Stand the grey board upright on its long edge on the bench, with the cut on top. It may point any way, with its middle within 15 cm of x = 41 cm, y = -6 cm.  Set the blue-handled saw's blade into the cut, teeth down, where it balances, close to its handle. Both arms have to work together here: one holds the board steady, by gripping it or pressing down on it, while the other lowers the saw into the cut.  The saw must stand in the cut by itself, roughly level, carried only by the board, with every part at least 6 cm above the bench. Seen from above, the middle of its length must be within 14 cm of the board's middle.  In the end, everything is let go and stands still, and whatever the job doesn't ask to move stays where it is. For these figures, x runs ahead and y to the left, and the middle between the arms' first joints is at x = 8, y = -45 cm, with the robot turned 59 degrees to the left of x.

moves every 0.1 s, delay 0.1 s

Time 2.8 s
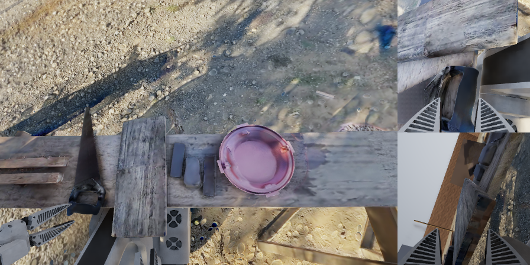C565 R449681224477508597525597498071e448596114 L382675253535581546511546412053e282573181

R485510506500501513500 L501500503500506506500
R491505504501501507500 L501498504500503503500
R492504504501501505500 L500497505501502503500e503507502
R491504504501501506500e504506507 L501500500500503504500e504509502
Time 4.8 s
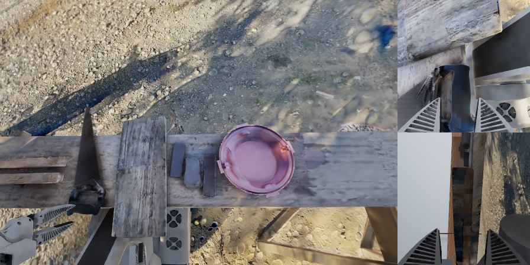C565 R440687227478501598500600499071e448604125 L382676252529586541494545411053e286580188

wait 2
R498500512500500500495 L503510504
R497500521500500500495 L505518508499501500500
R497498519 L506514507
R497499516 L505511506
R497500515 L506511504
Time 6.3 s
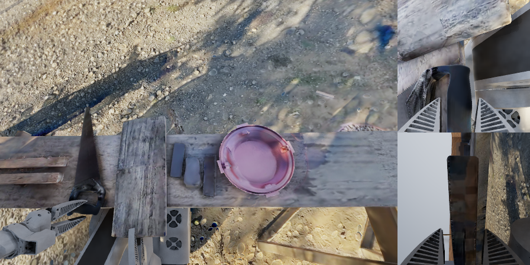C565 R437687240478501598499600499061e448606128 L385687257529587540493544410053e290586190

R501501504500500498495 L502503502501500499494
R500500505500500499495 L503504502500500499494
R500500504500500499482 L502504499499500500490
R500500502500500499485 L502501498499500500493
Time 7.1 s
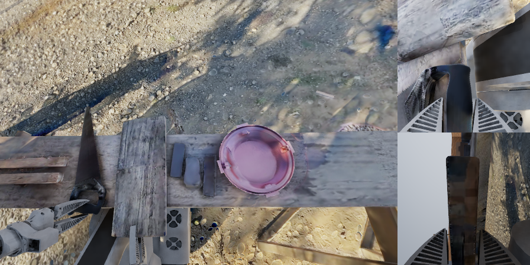C565 R437687241478501598500600499048e448607129 L386688258530586541493544411045e291587190

hold
hold
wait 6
R501497500500500503490 L500489501
R501493500500500506490 L500477502501501501490
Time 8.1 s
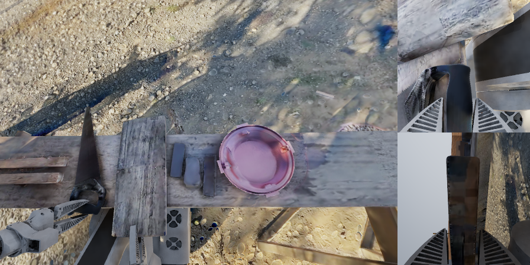C565 R437687241478501597500600499048e449606128 L386688257530587540493544410045e290586191

R499488501499501511490 L499470512505508503490
R496485501498502514490 L498469520509515506490
R495484501498502516490 L498470522511517507490
R495484500498502517490 L498470522511516507490
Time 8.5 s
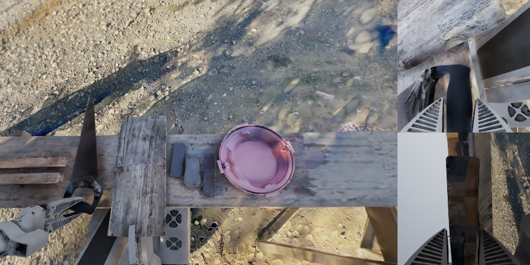C565 R436682242479499598483598497048e448605126 L386677261531585543476550417045e287579194

R494484500497501517490 L499471520511516508490
R494485499497501517490 L501472519512516509490
R495486499498501517490 L502473519512515509490
R496487498498501518490 L502475518511515508490
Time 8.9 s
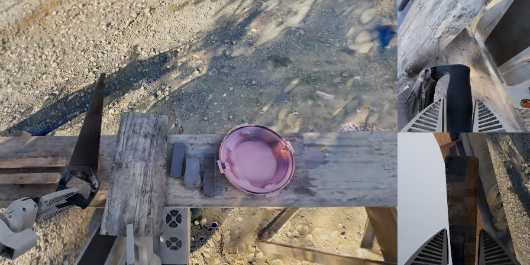C565 R434675243482498598461592495048e448603123 L386666268531582549453558433045e285572197

R496487498498501518490 L503475517512515508490
R497488498498501517490 L503476517512514509490e497493500
R498488498499501517490 L504477515512514510490e499497500
R499489498499501517490 L506479513512514510490
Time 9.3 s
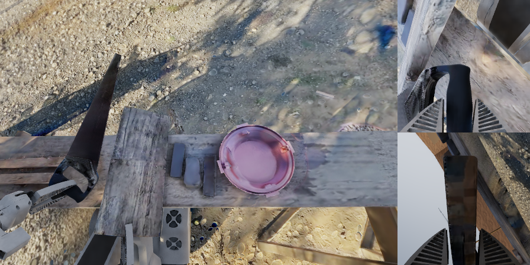C565 R434670243485495599440580495048e447602122 L387657274532577556434560455045e284568198

R500490498499501517490 L507480512511514510490
R500491498499501517490 L507478515512513510490
R501492497499501518490 L508478514512513510490
R502491497499501518490 L509479514512513510490
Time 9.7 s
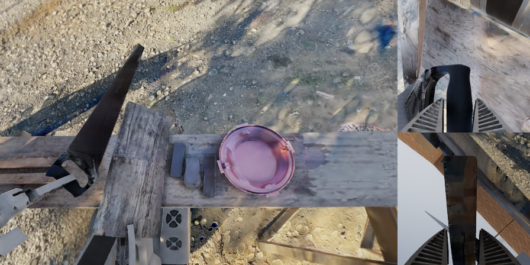C565 R436666242489493599423563495048e447602122 L390650279532572561419555478045e284567199

R505492498499499517490 L509479514513513510490
R509492498500498517490 L510480513513512510490e502504501
R512493498500498517490 L511480513512512511490e503507502
R513493499501499517490 L512483510511512511490
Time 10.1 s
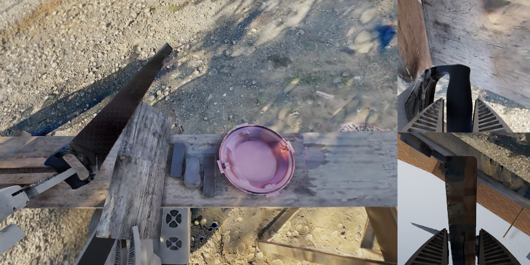C565 R440664241490492599410543494047e449603123 L394641284534565568410544503045e284568201

R513494499501500516490 L512483511512512511490
R514495500501500516490 L511481514513511512490
R515496500501500516490e520508507 L512482514513510512490
R516497500501500517490e524508507 L514481514513510512490
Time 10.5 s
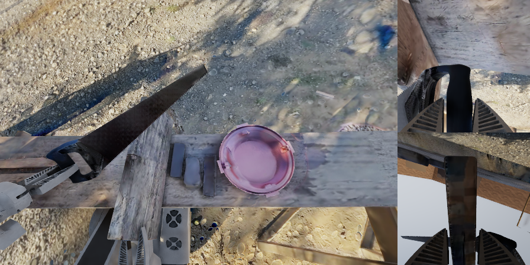C565 R445663241493490599402520496047e454605125 L399635288535559572407526524045e287570204

R517498500501499515490 L515481513513510512490
R516499500501499513490 L516480514513510512490
R512499500501499509490 L516481514513510512490
R509499501501500506490 L517480514513509513490
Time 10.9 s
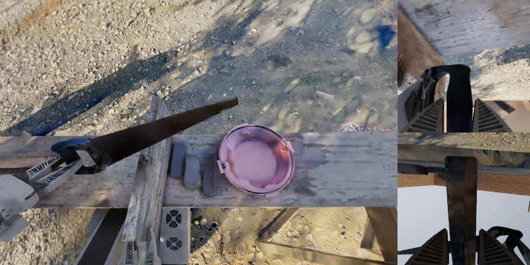C565 R451663240495488599400501495047e461608127 L405629292537552577409504541045e291573210

R506499501501500503490 L518480513513509513490e517513517
R503499501e514502504 L520479514513509513490e518513517
R503499501e516501503 L519483512511507513490
R504498502 L517484511510505511490
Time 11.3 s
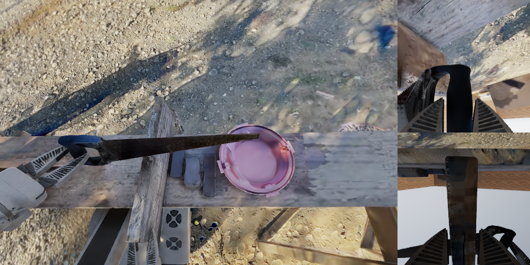C565 R452663240495487599400498495047e464608129 L413623295538547580416480551045e297577216

R503498502 L514484511509504508490
R502499502 L511487509507503507490
R502499501e510501503 L508489508506502506490
R502499501e512501503 L506489508506502505490e510508503
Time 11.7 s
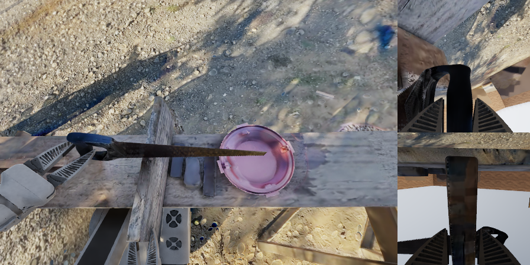C565 R452663240495487599400498495047e466608129 L418620297538543582422467553045e303579222

R503498503 L504491507505501504490e508509500
R503498503 L504497504502501503490
R502499502 L503496504502501502490
R502499502 L502495505503501502490
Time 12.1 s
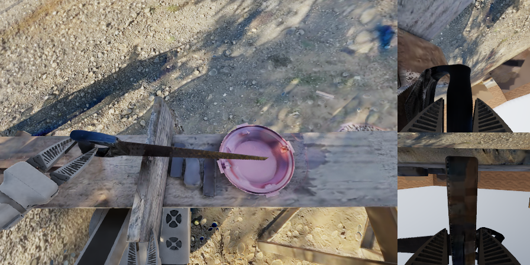C565 R452663240494487599400499494047e469608129 L420618298538542583425461554045e306581223

R503499502e511501504 L503494505503501503490e508509500
R503499502e513501505 L502494505503500503490e509511499
R503498503 L502498502
R503498503 L499499503
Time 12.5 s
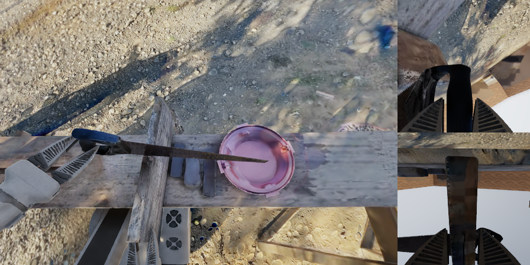C565 R452663240494487599400499494047e472608130 L422616299538541583427458554045e308583223

R502499502 L497498504
R502499502 L498498503
R503499502 L498499503
R503499502 L498499503
R502499502 L497498503
R502499502 L498498503
R503499502 L498498503
R503499502 L498498503
R502499502 L497498503
R502499502 L497498503
R503499502 L498498503
R503499502 L498498503
R502499502 L498498503
R502499502 L493505501
R503499502 L489511500502498500490
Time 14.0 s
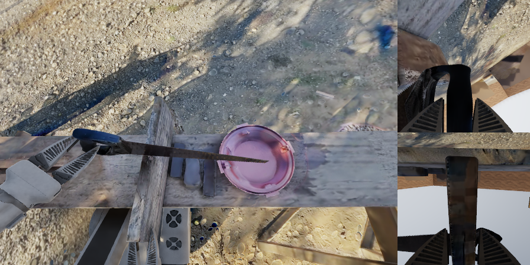C565 R452663240494487599400499494047e472608130 L421617299538540583427457553045e308584222

R503499502 L492511500
R502499502 L497507501
R502499502 L499504503e500508492
R503499502 L498504503e501509492
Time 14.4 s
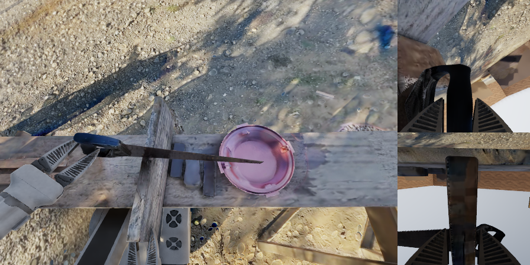C565 R452663240494487599400499494047e472608130 L420621299537539584427457552045e306585220

R503499502 L498505503
R502499502 L498504504
R502499502 L498504505
R503499502 L498503505
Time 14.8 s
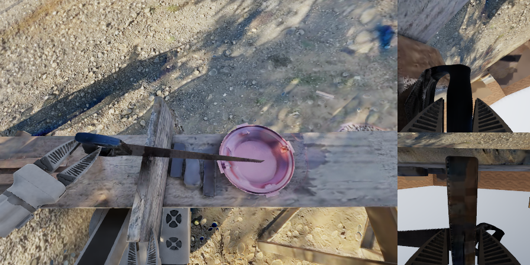C565 R452663240494487599400499494047e472608130 L420622299537539584426457552045e306586219

R503499502 L498503505
R502499502 L498504505
R502499502 L498506503e500505495
R503499502 L498503502e500505494
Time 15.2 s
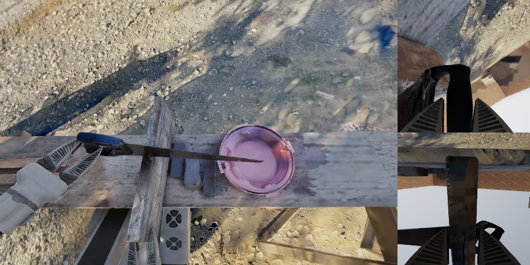C565 R452663240494487599400499494047e472608130 L420624300537539584427457552045e307587218

R503499502 L498505501
R502499502 L498506501
R502499502 L498504501
R503499502 L499504501
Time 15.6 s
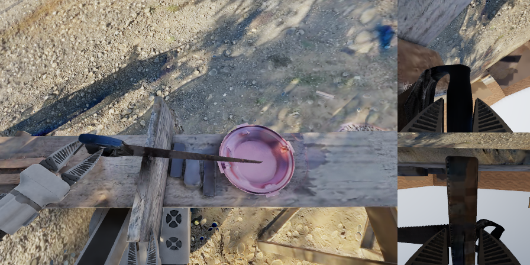C565 R452663240494487599400499494047e472608130 L419625300537539584426457552045e307588217

R503499502 L499505502
R502499502 L499505502
R502499502 L499503501
R503499502 L499503501
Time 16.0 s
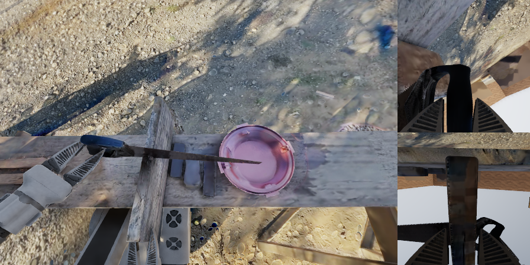C565 R452663240494487599400499494047e472608130 L419627300537539584426457552045e307588217

R503499502 L499504502
R502499502 L499504502
R502499502 L499501501
R503499502 L499499501
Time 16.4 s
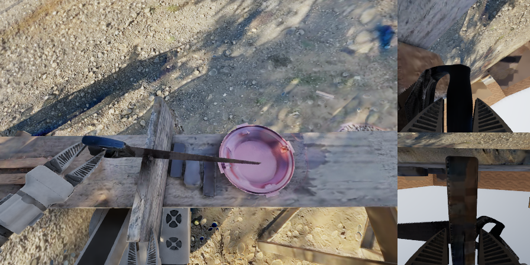C565 R452663240494487599400499494047e472608130 L420629300537539584426457552045e306588216

R503499502 L498499502
R502499502 L499500502
R502499502 L499499501
R503499502 L499499501
R503499502 L499499502
R502499502 L499499502
R502499502 L499499502
R503499502 L499499502
R503499502 L499499501
R502499502
R502499502
R503499502500501501526 L499499501500500500514
R503499502500501501526 L499499501500500500512
R502499501501501501522 L499499501500500500510
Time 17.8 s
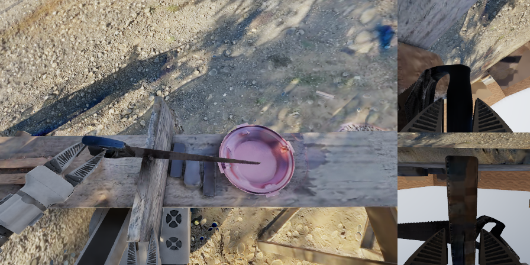C565 R452662240495487599400498494068e472609130 L419629300537539584426457552054e306588216

R502500500
R504499502
R505499502
R505499502
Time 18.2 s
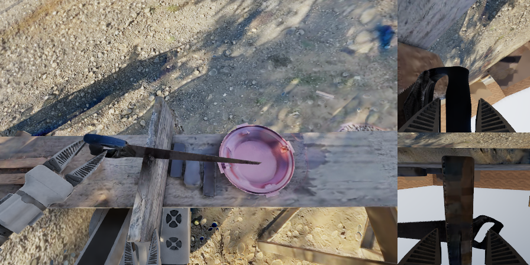C565 R451663240494487599400498494071e471609130 L419629300537539584426457552055e306588216

R506498493 L498498495
R507496484 L496496490
R507497472e501492486 L491494484
R507497467 L488494479
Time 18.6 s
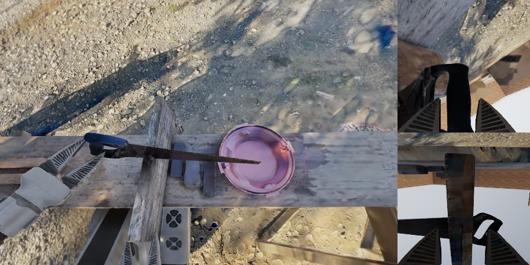C565 R451661234494486599400498494071e471608128 L418626297537538584426457552055e304587215

R507498478 L491497485
R507497484 L488496487
R506494485 L484493487
R506494485 L484494487e487497484
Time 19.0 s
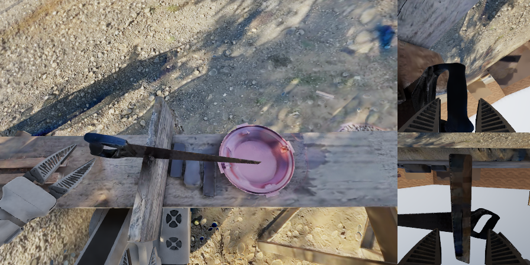C565 R452659226495486599400498494071e472605124 L414622291537538584426457552055e300586212

R506497491 L490498492e493502487
R506487495 L492492492
R505475496 L489477495
R502484495 L492484497
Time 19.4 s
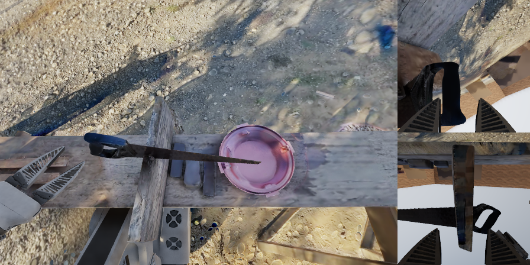C565 R453653224496485599400498495071e474601120 L409617288537539584426458552055e297585208

R501497496 L497496499
R502501499
R502501500
R503502500
